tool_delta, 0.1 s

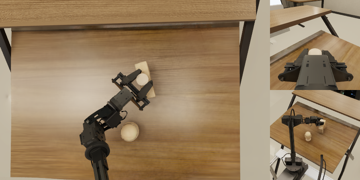R -40 687 34, 69 26 68, 70 0 -71, 28. Camera 786, -8 100 1, 100 8 0

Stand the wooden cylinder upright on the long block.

R498501502500500500472
